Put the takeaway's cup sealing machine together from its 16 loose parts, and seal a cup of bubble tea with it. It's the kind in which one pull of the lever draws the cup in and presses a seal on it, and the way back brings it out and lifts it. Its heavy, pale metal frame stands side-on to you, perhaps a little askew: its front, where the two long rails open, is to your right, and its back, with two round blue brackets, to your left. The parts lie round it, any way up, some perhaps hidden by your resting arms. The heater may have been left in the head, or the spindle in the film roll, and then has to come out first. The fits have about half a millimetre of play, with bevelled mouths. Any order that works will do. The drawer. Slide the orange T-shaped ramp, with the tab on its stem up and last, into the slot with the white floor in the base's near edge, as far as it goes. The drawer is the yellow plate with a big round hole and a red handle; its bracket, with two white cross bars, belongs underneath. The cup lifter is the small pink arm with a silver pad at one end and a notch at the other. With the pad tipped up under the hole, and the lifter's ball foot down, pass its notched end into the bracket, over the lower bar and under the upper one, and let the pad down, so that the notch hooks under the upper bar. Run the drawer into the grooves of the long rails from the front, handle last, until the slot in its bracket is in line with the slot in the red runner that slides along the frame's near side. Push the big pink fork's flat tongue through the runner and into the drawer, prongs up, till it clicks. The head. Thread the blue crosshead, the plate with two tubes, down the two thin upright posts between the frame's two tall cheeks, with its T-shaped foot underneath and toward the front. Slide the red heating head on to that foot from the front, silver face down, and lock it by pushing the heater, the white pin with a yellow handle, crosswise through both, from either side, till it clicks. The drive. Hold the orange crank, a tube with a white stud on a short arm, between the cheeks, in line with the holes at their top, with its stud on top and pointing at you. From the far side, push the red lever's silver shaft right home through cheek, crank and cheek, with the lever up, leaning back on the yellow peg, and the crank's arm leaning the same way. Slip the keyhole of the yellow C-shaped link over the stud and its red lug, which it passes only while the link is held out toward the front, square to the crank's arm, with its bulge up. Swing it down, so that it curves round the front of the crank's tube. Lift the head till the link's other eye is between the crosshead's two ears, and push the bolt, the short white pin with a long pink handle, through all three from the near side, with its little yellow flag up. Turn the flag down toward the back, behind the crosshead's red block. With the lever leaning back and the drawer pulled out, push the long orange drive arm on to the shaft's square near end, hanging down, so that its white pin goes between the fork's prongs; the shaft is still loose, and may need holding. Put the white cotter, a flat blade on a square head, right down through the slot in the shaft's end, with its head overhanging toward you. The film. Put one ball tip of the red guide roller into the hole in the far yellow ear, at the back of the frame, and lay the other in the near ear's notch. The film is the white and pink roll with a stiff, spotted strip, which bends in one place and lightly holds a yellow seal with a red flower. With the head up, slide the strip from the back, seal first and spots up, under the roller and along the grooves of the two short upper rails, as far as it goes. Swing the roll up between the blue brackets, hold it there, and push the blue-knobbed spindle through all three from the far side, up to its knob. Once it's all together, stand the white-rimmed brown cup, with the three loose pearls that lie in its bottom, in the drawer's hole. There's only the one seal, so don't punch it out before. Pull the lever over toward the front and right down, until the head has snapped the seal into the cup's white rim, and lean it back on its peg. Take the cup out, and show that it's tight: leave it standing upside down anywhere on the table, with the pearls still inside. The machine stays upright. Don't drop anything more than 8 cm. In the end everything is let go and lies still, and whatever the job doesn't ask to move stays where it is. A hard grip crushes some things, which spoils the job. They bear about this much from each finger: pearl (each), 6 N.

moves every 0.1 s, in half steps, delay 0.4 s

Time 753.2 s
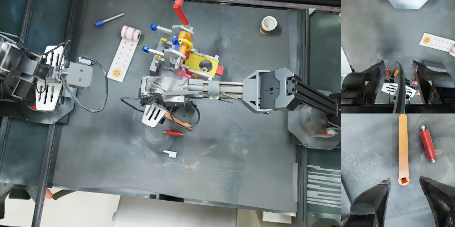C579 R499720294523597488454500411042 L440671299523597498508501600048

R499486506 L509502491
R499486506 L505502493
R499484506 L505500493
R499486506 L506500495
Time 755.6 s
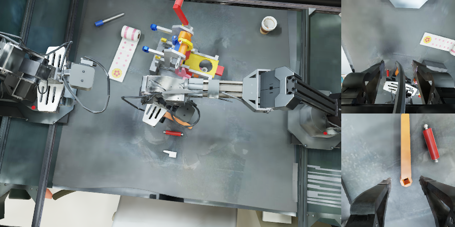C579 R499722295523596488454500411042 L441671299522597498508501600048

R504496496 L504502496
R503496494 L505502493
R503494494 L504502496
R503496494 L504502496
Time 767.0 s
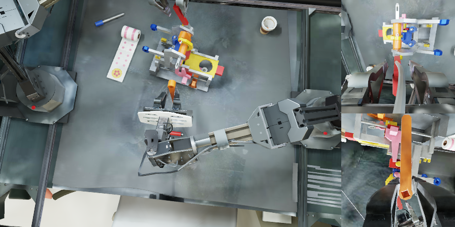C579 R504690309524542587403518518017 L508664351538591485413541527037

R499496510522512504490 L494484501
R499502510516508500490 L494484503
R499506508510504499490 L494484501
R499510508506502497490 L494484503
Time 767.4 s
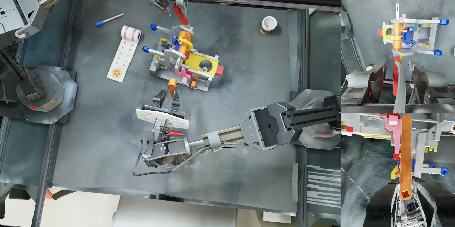C579 R504688309529532590404511527017 L508664351538591485413541527037

R499510508 L494484503
R499510508 L494482501
R499510508 L494484503
R499510508 L494484503
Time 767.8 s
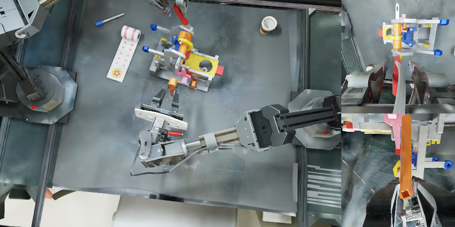C579 R504687309532528591405508531017 L508664351538591485413541527037

R499510508 L494484503
R499510508 L494482501
R499510508 L494484503
R499508506 L494484501
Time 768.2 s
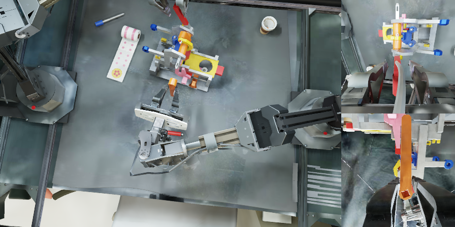C579 R504687309532528591405508531017 L508664351538591485413541527037

R499504506 L494484501
R501504506 L494484501
R501502506 L494482501
R501502506 L494484503
R501502506 L494484501
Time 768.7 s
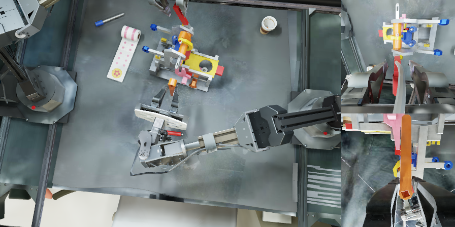C579 R504688309532526591405508531017 L508664351538591485413541527037

R501502506 L494482503
R501502506 L494484501
R501502506 L494484501
L494482503
L494484503
L494484501
L494484501
L494484503
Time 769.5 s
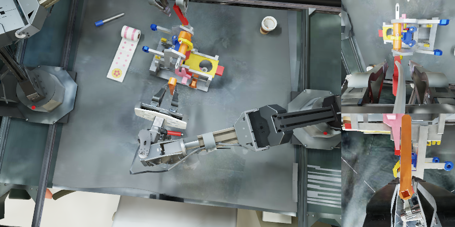C579 R504688310532526591405508531017 L508664351538591485413541527037

L494484503
L494486503
L494484501
L498490500
L500496500
L502498500
L502502498
L502508498
L502510496
L499508494
L497506494
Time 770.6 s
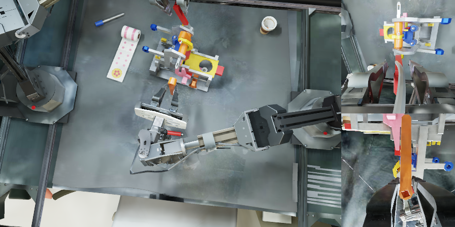C579 R504688310532526591405508531017 L509664352539591485413542526037

L495506494
L497504494
L497502494
L497502494
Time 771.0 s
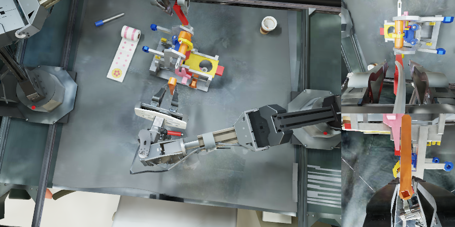C579 R504688310532526591405508531017 L509665352540591486413542526037

L497502494
L497502494
L497502494
L497500494
hold
L498496498
L500494498
L498494500
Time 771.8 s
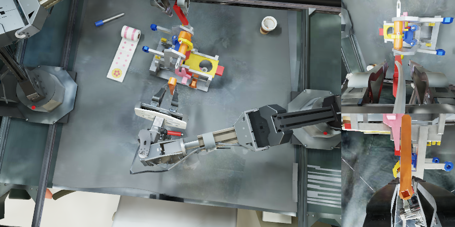C579 R504688310532526591405508531017 L509666352539591485413542526037

L500494498
L498494500
L498494500
L498494500
L500494500
L500492498
L500494498
L498494500
L500494498
L500494500
L500494498
L500500500
L504506498
L504504498
L504508496
L504512498
L504508500
L504510500
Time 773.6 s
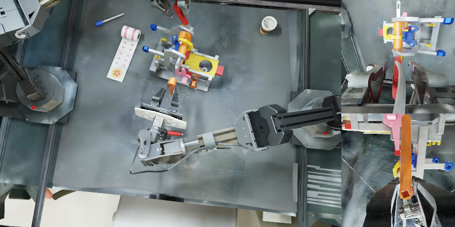C579 R504688310532526591405508531017 L510666351539591485413542526037

L506514497
L504514498
L506514499
L506516499
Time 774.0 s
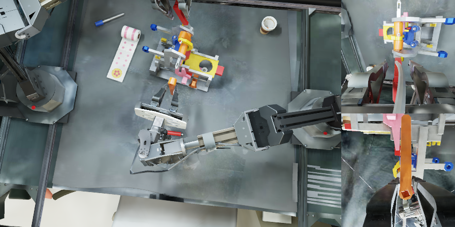C579 R504688310532526591405508531017 L510668351539591485413542526037

L504514500
L502512498
L502508500
L502506500
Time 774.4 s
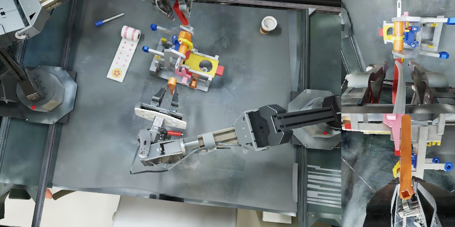C579 R504688310532526591405508531017 L511669351540591485413542526037

L500506500
L502506502
L500506500
L502506502
L502506502
L500506500
L500506500
L502506502
L502506502
hold
hold
L500504500
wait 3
L502502500502500500464
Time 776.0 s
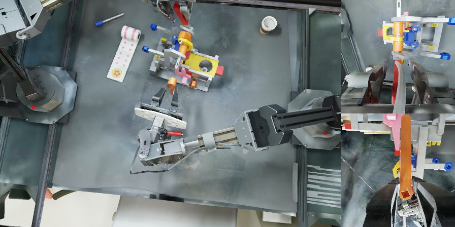C579 R504688310532526591405508531017 L511670350539591485413542526037

L500500500502500500464
L500500500500500500479
L498502500500498500488
L498500500500500500488
L498502500500500500488
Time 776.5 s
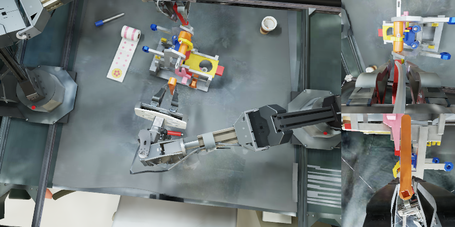C579 R504688310532526591405508531017 L511670351540591486413542526014

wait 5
L500500498
L504500496
L504500496
L504500496
L502502496
L502500496
L504500496
L503500494
L504500496
L504500496
L504500496
L504500496
L504500496
L502500496
L501502494
L504500496
R502498504 L502500496
R503498510 L504500496
R503496512 L504500496
R504492516502500500490 L504500496
R504486518 L502502496
R504484518 L504500496
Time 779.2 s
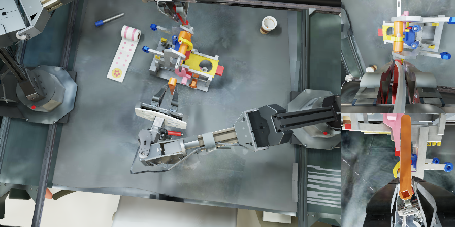C579 R504689310532525591405509531017 L511670351540591486413542526014

R506484518 L502500496
R506484519502502504490 L504500496
R504484518 L504500496
R504486520 L504500496
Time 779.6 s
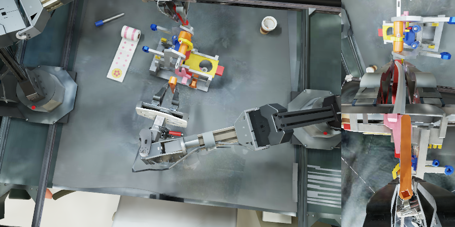C579 R505690312532524591405511531017 L511670351540591486413542526014

R504484520502502502490 L502500496
R504484518 L504500496
R503486514
R503486508
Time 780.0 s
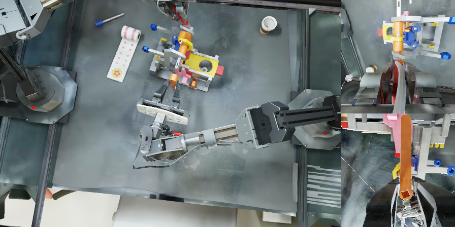C579 R506689314533523592406510531017 L511670351540591486413542526014

R503484506 L502502496
R501484506 L502500496
R501486506 L504500496
R500486504 L504500496
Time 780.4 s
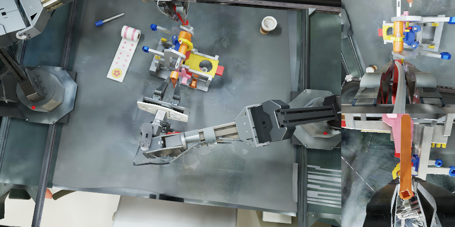C579 R506689315534522592406511532017 L511670351540591486413542526014

R500486504 L504500496
R501486506 L504500496
R501486506 L502500496
R500490504 L504500496
R500490504
R500490504
R500492504 L502500496
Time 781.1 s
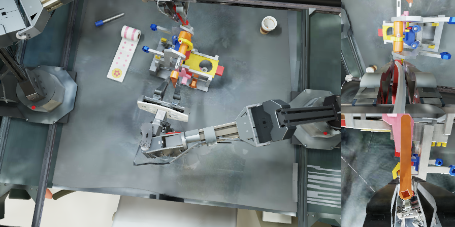C579 R506689315533522592406510532017 L511670351540591486413542526014

R501488508 L504500496
R501486510502504504490 L502502496
R501486510 L502502496
R501488508
R500492504 L503500494
R500494504 L503500494
R500494502 L501502494
R500494502 L501500494
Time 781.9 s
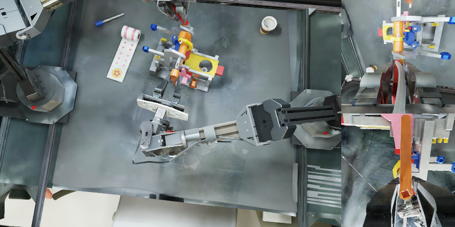C579 R506687317534522591406509533017 L511670351540591486413542526014

R500494502 L502500496
R500494502
R498494502 L502500496
R498496502 L504500496
L504500496
R500496504 L502502496
R500496504 L502500496
R500498504 L502500496
R503500508 L502500496
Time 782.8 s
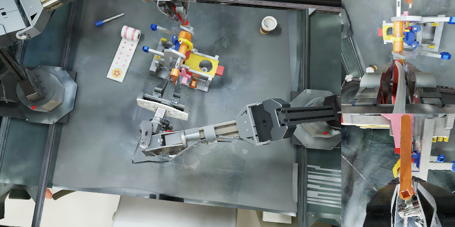C579 R506687317534522591406508533017 L511670351540591486413542526014

R503500514
R506500516 L502500496
R506498518500500498490 L502500496
R506498518 L502500496
R506498518 L502500496
R506496518 L502502496
R506496519 L502500496
R506498521 L502500496
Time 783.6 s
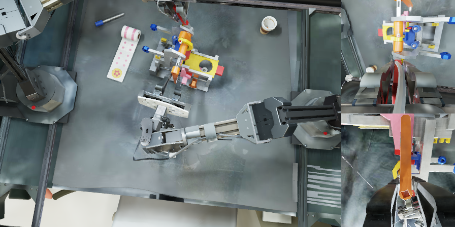C579 R507687319535521591406509534017 L511670351540591486413542526014

R508496521 L502500496
R508498521 L502500496
R508496523 L502500496
R509496527 L502500496
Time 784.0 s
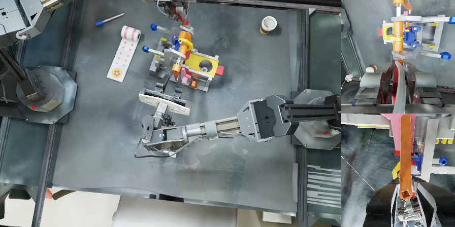C579 R508687321535521591406509533017 L511670351540591486413542526013

R509496531 L502500496
R500500500500500500490 L502500496
L501500494
L501500492
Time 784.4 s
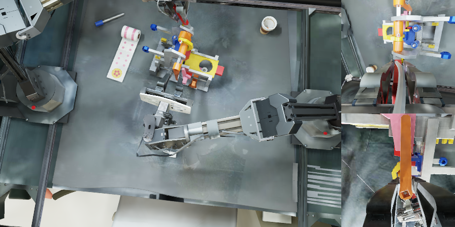C579 R508687321533521592406509531017 L511670351540591486413542526013

L501502492
R503500508500504504507 L501500494
R503504512503508508500 L501500494
R505506514503510508500 L501500494
R503508514502508504500 L501500494
R503508514502506502500 L501500494
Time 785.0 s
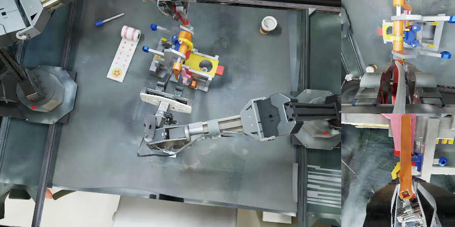C579 R508687321533521592405509531017 L512670351540591486413542526013

R503506514500504496500 L501500494
R503506514499504492500 L502500496
R503504514499504488500 L501500494
R504502516497504486500
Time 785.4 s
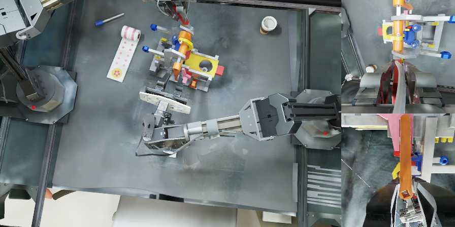C579 R508687321534522591406505533017 L512670351540591486413542526013

R503502512499502490500 L502500496
R503502510
R501500510502502502500
R503500510505502506500 L501500494
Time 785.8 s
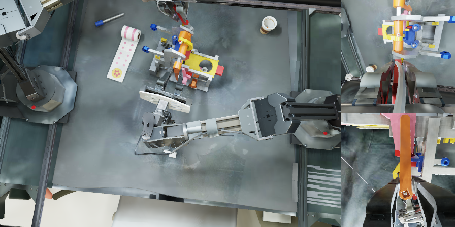C579 R508687322536522591407511534017 L512670351540591486413542526013

R503502510505500510500 L502502496
R503502510505500510500 L502500496
R503502508503500506500 L502502496
R505502508 L502502496
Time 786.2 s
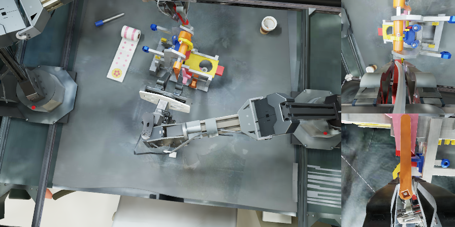C579 R508687322536522591407510535017 L512670351540591486413542526013

R505506508500502496500 L502502496
R505506506497502492500 L500502496
R505502508497502492500 L502502496
R503502508
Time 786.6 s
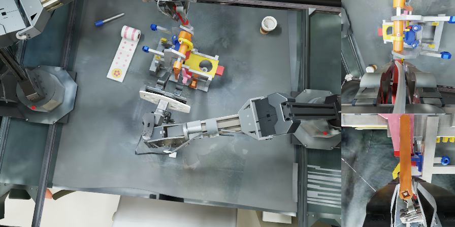C579 R508687322535521591406505534017 L512670351540591486413542526013

R501502506 L500502496
R500504504 L500502496
R500504504 L502502496
R500504504
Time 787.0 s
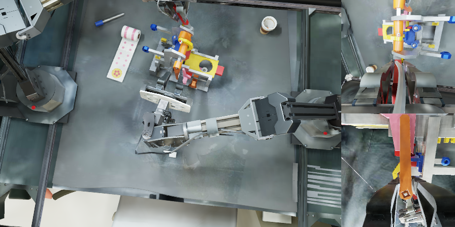C579 R508687323535521591406508534017 L512670351540591486413542526013

R500504504 L500502496
R500504504 L500502496
R501504506
R500502504
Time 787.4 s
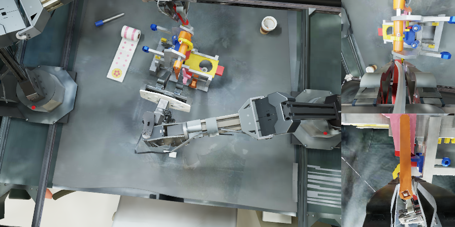C579 R508687323536522591407508535017 L512670351540591486413542526013

R500502504
R500504504
R500502504
R503504508
R505506514500498500500 L500502496
R505506514
R508506517
R508506521
R500500500500500500500
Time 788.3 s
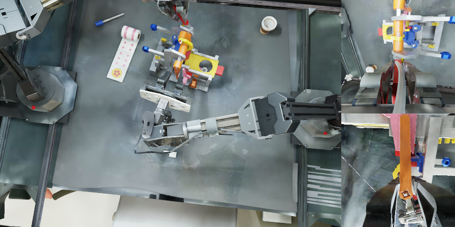C579 R508687323535520591407509534017 L512670351540591486413542526013

hold
hold
hold
hold
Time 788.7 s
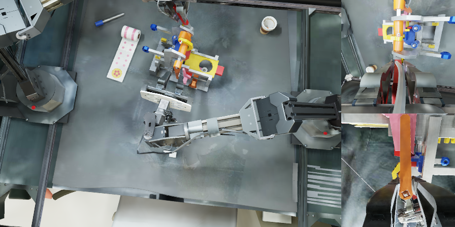C579 R508687323534520592406508533017 L512670351540591486413542526013

R501506506500500502500
R503510510498502504500
R505512512499502506500
R505512514498504504500
R505514514
R503512514
